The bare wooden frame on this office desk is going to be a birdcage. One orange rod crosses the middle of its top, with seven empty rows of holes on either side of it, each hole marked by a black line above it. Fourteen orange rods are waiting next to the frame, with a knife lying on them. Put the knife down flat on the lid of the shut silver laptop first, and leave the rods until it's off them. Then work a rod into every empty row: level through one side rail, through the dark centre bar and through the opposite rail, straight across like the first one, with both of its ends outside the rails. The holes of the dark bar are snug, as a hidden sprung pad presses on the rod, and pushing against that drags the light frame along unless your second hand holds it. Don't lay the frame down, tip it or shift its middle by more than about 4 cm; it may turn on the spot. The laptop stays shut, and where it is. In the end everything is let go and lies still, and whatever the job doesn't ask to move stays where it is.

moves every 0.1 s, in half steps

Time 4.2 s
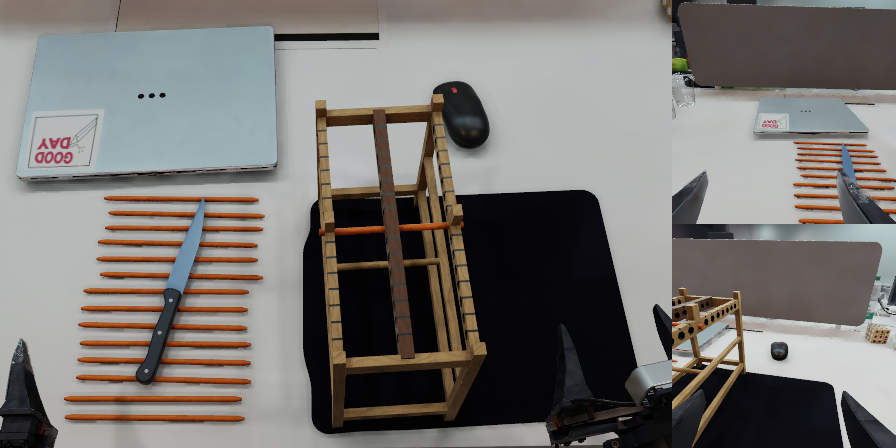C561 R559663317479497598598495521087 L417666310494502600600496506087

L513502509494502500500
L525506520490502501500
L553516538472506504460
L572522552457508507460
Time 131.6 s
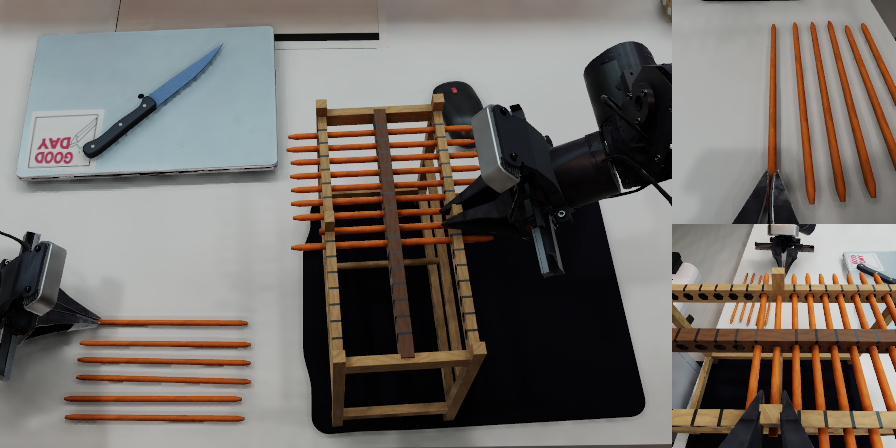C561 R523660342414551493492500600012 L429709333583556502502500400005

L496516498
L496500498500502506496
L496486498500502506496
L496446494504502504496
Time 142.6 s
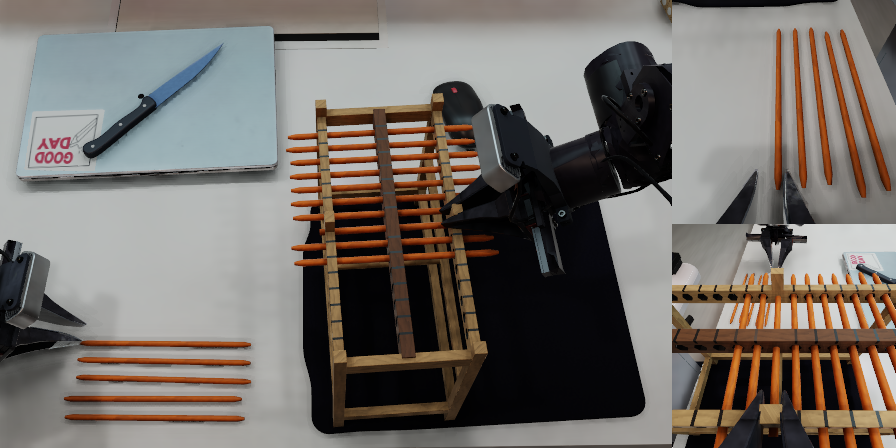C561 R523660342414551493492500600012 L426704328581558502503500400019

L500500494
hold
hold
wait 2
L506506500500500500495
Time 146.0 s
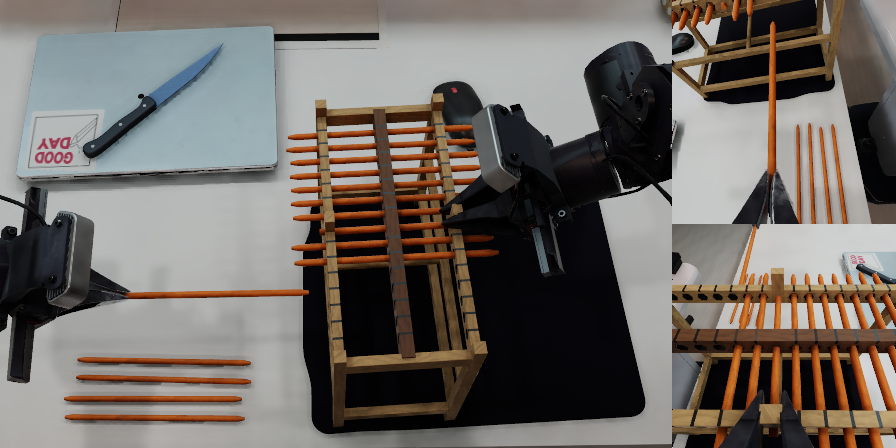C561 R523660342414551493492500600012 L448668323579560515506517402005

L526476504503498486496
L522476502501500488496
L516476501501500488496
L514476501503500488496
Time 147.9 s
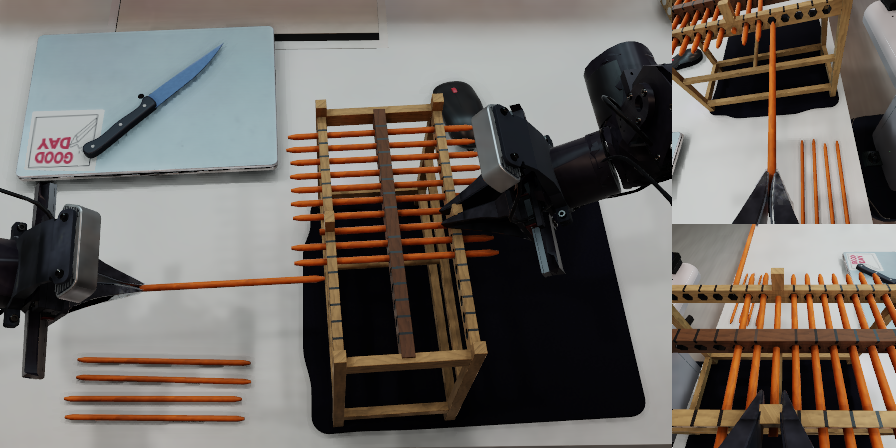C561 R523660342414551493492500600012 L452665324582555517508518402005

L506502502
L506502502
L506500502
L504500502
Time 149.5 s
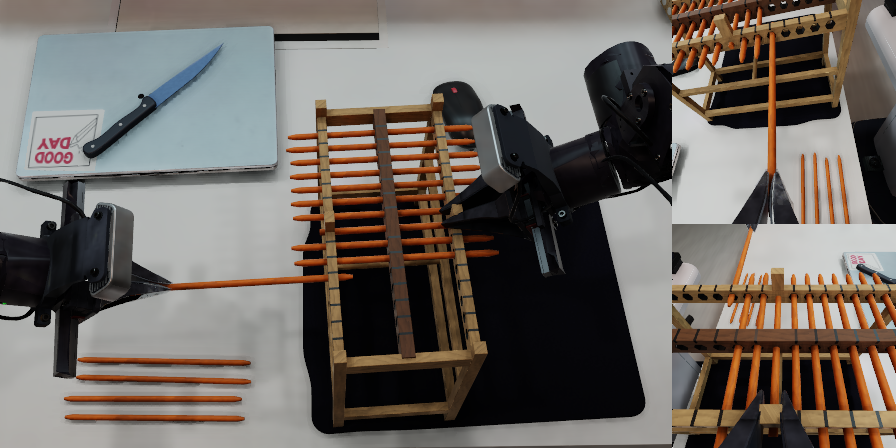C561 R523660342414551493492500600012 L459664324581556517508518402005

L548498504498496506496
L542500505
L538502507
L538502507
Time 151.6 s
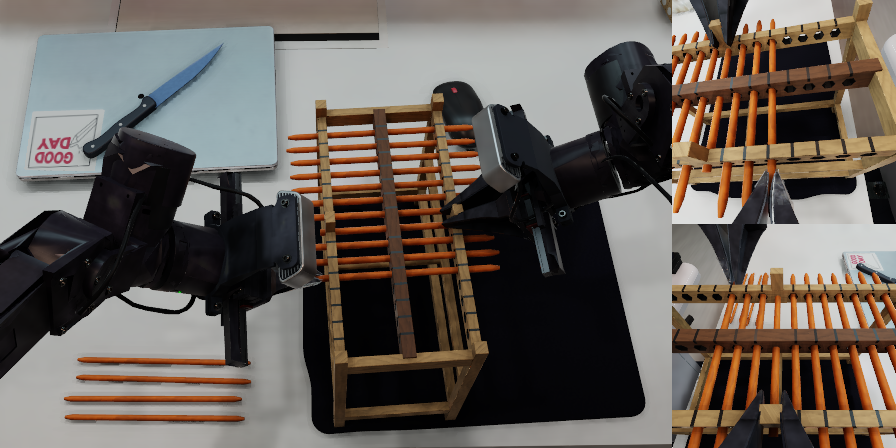C561 R523660342414551493492500600012 L492664326579558517509517402005

L502498504
hold
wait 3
L500500502502500500514
L500500502502500500507
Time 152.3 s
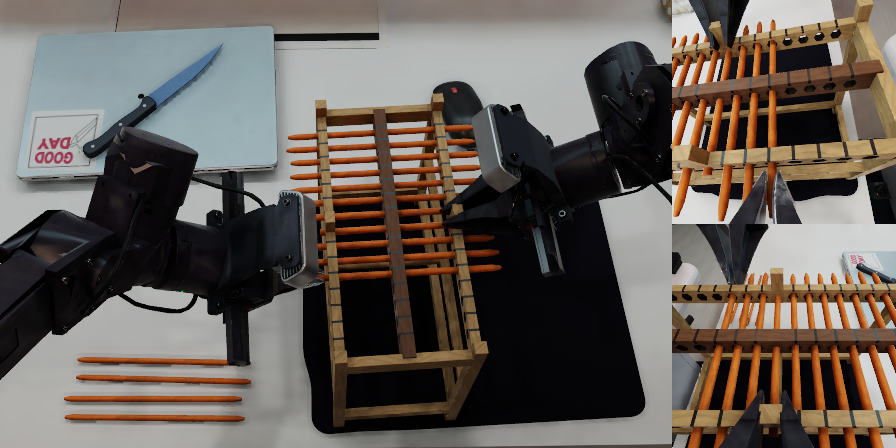C561 R523660342414551493492500600012 L493664327580558518509518402010

hold
hold
hold
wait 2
L484502497
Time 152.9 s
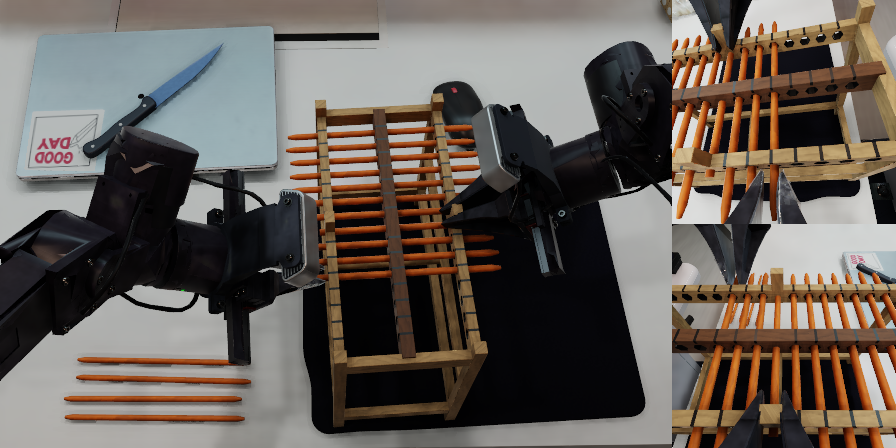C561 R523660342414551493492500600012 L493664327579558518509518402012

L472502498
L446504492
L431506489
L409526487494504498500
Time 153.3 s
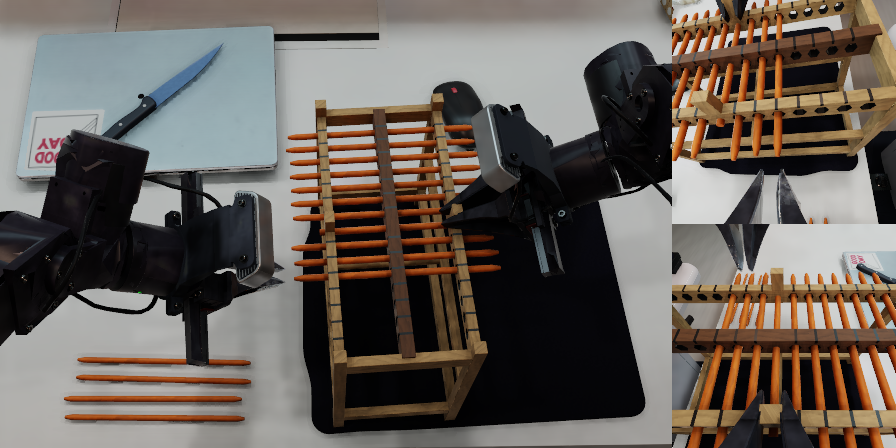C561 R523660342414551493492500600012 L481666327579559519511518402012

L399544484488508497500
L393556480484512497507
L395560478484514497507
L397562478484514495505
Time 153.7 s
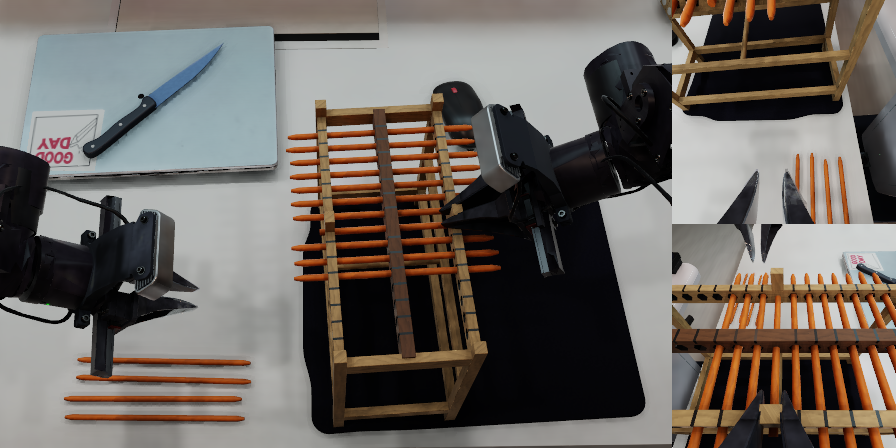C561 R523660342414551493492500600012 L460677326579560511508508401018

L399560480485512493500
L401562480487512493500
L405564483489512493500
L411566485494508496500
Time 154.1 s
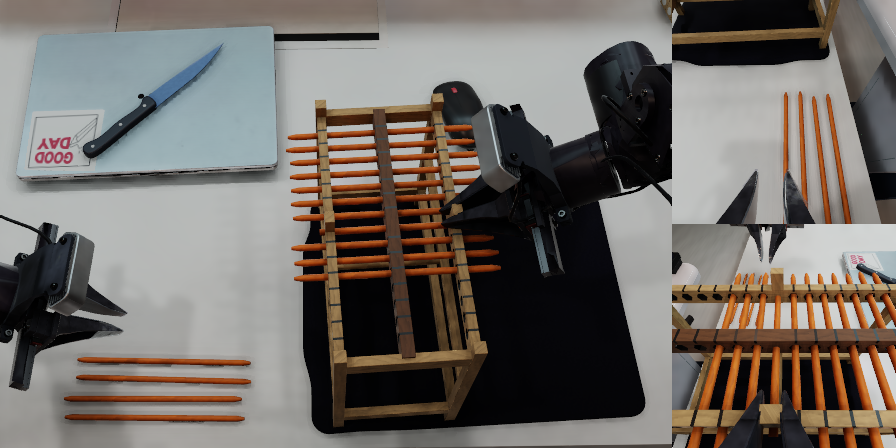C561 R523660342414551493492500600012 L439690324581559502504499400019

L417568484498506498500
L437560485
L453552488
L477536490
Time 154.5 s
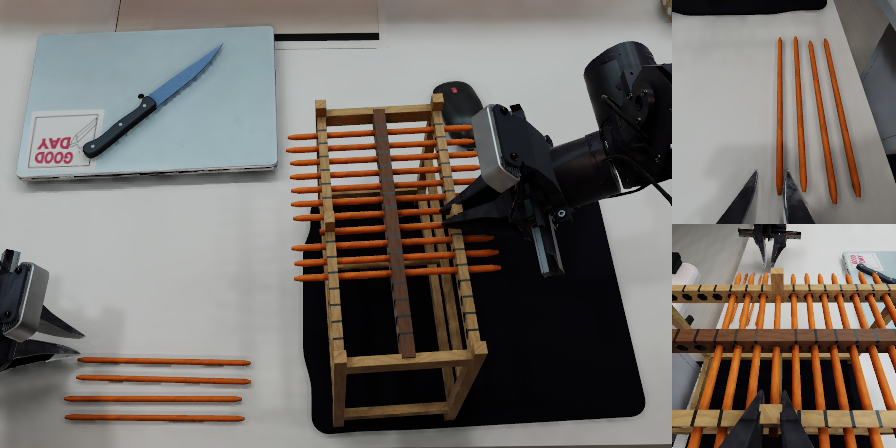C561 R523660342414551493492500600012 L427702323581559502502500400019

L490524493
L500510494
L503504492
L503498492
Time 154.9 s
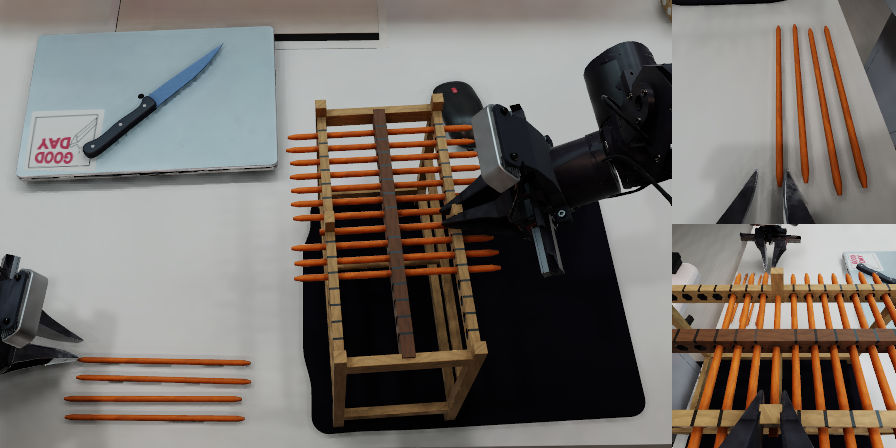C561 R523660342414551493492500600012 L426704323581559501501501400019

L505498492
L505498492
L505498492
L505498492
L502498494
hold
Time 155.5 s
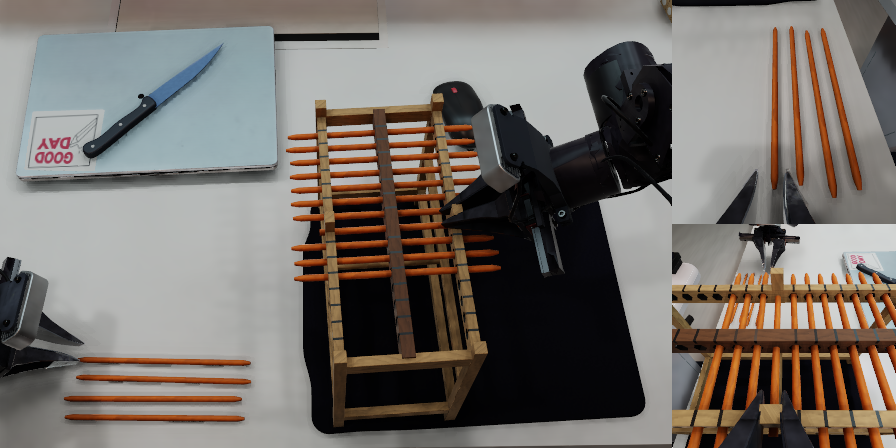C561 R523660342414551493492500600012 L427704322581558500501499400019

hold
hold
hold
L506506500500500498495
L512514501500500498495
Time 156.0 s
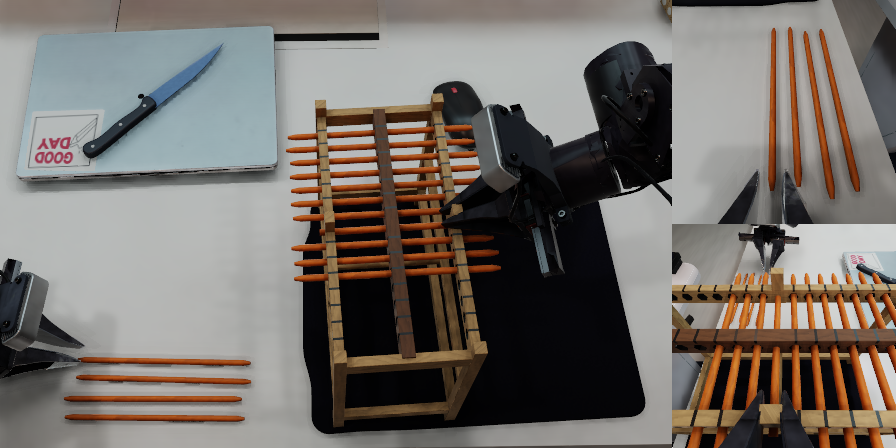C561 R523660342414551493492500600012 L427705322581558500501499400016

L516526503
L517532507
L513528507
L508522507
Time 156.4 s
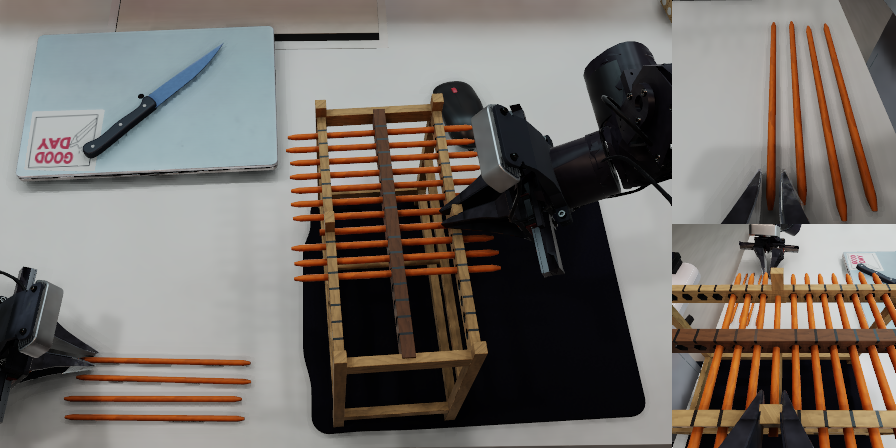C561 R523660342414551493492500600012 L430709322583556501502499400014

L500516504
L496516502500502506500
L494516500499504508486
L494516500499504508486
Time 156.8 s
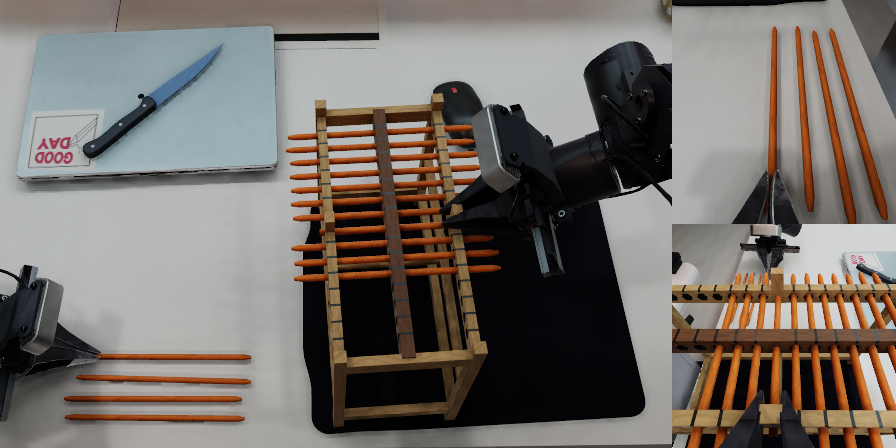C561 R523660342414551493492500600012 L430709323584555502503500400005

L494516496499504508495
L494516496499504508500
L494516496499504508500
L494500496499504508496
L494486496499504508496
L496446494504502506496
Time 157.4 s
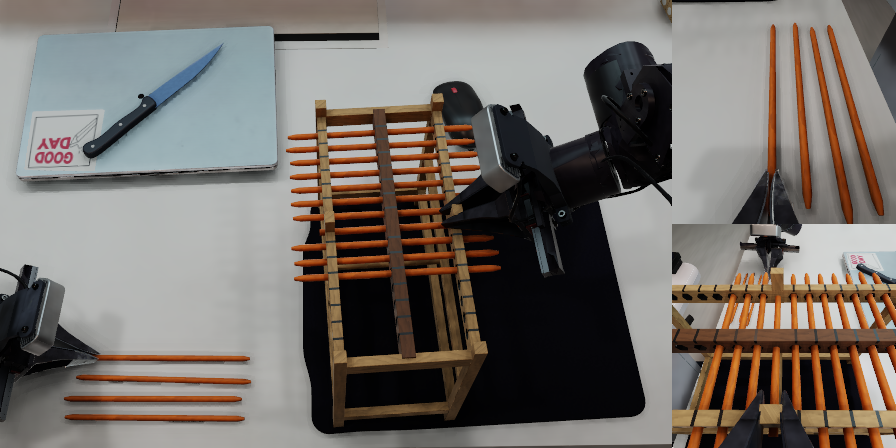C561 R523660342414551493492500600012 L430708322582558501501500400005

L500406494508498503496
L511368493516492495496
L515356489519490493496
L523352486519488489496
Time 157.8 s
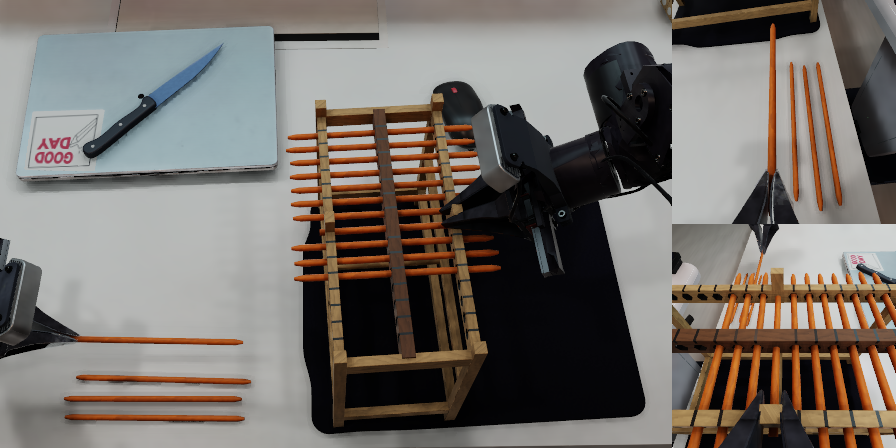C561 R523660342414551493492500600012 L430686320580560508502510401005

L531354484519488489496
L543376489515492489496
L553398494509494491496
L560440501503496490496
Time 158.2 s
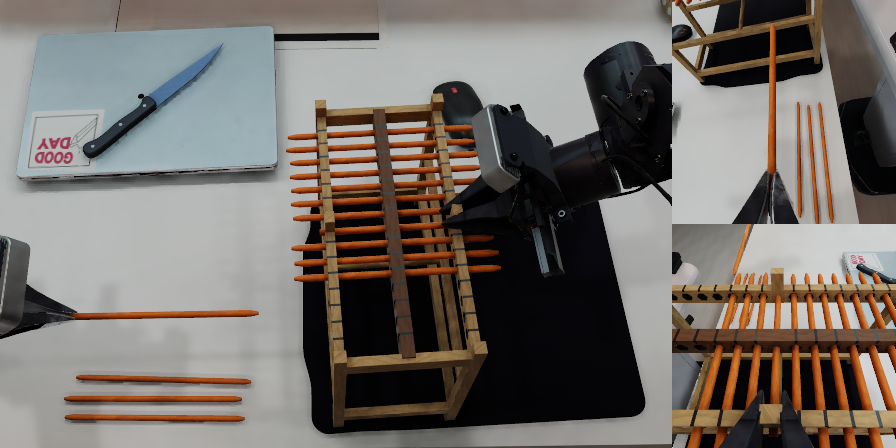C561 R523660342414551493492500600012 L437668318580559515505517402005

L562466505503494490496
L563482509503496490496
L561482511503496490496
L547482512503496490496
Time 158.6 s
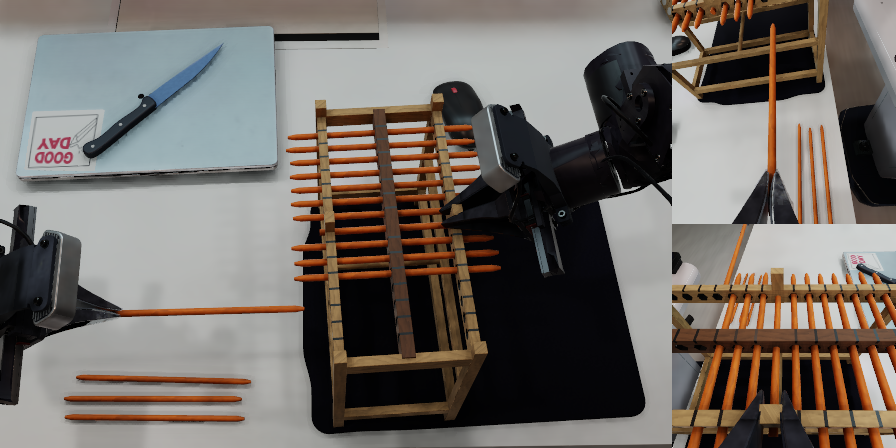C561 R523660342414551493492500600012 L448667318580559515507517402005

L533482509503496490496
L522482506503498492496
L518482503503500492496
L514484503503500492496
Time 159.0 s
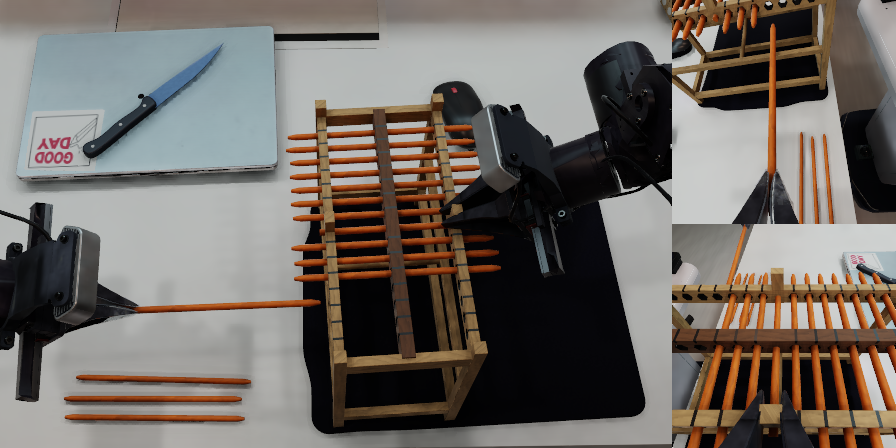C561 R523660342414551493492500600012 L451667319580558516508516402005

L510484503505500492496
L508484503505500492496
L508482501505500492496
L508482501505500492496
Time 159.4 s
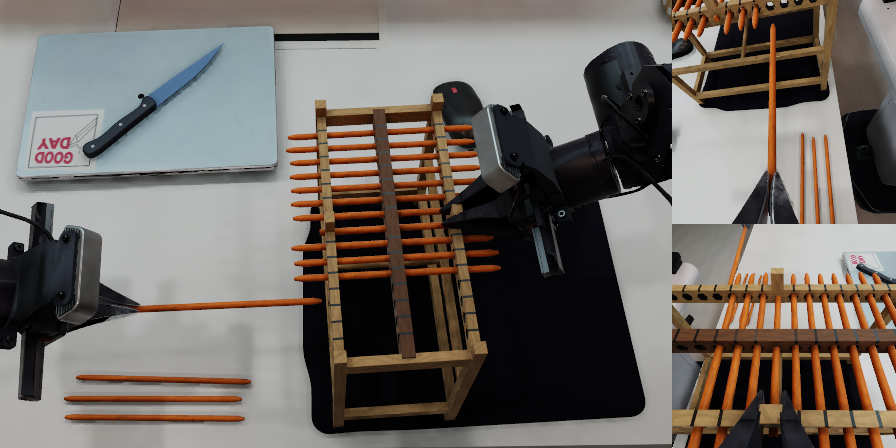C561 R523660342414551493492500600012 L451666319580558517508517402005

L506484500503500492496
L506488500502502494496
L504490500
L502494500
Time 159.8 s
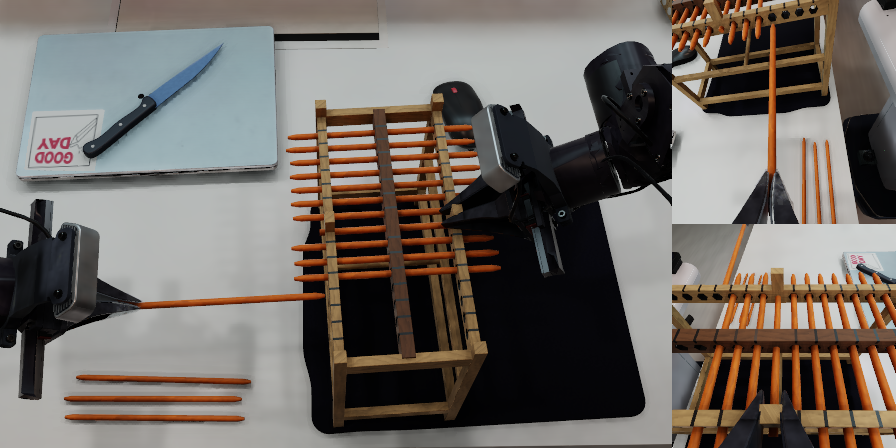C561 R523660342414551493492500600012 L451665319581556517509518402005

hold
hold
hold
L502498502
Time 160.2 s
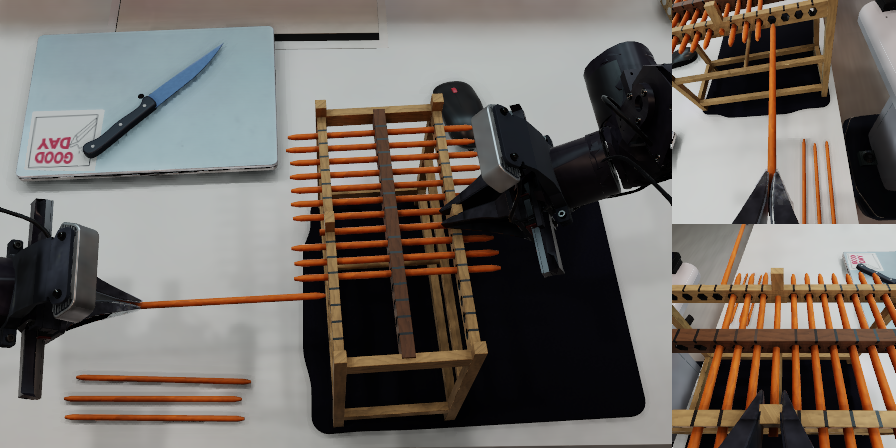C561 R523660342414551493492500600012 L452665319581556517508518402005

L504496502
L504496502
L504500502
L504500502
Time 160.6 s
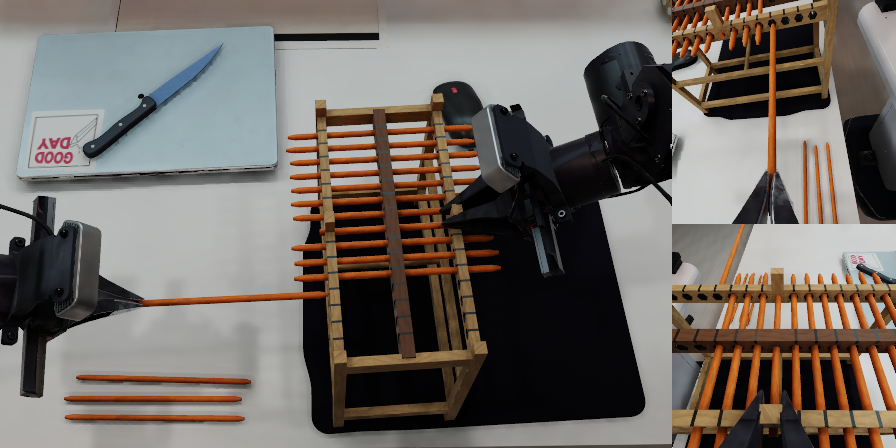C561 R523660342414551493492500600012 L452664320581556517508518402005

L504500502
L504502502
L504502502
L504502500
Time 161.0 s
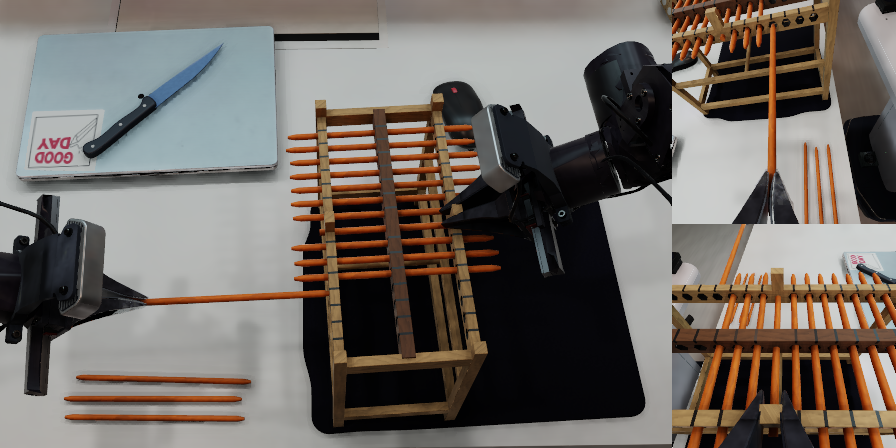C561 R523660342414551493492500600012 L453664320582555517508518402005

L504502500
L504500500
L504502500
hold
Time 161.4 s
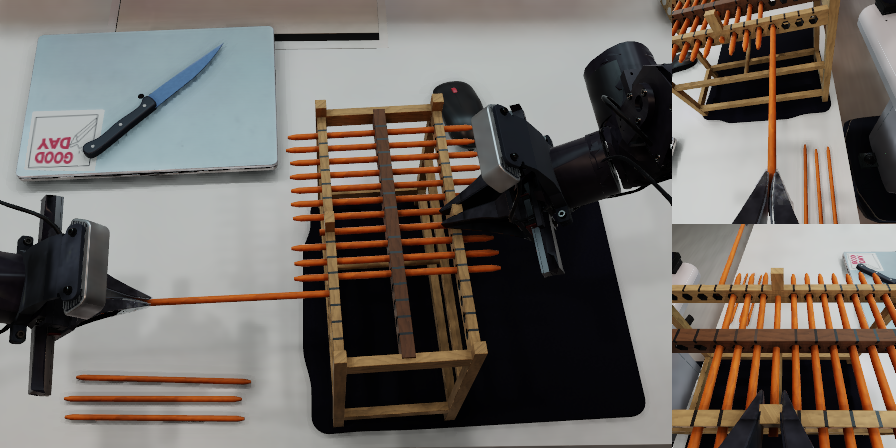C561 R523660342414551493492500600012 L454664320582555516508518402005

hold
hold
hold
L512502501
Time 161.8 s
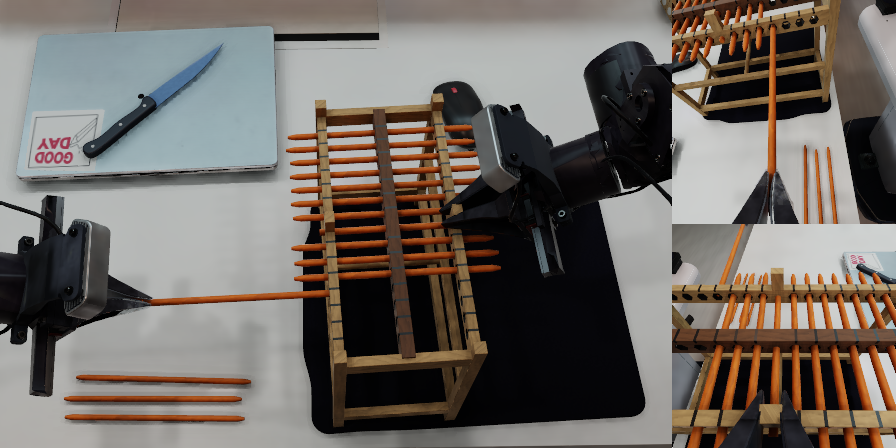C561 R523660342414551493492500600012 L454664320582555517508518402005

L524500500500498502496
L538500501
L548500502500496502496
L548502504
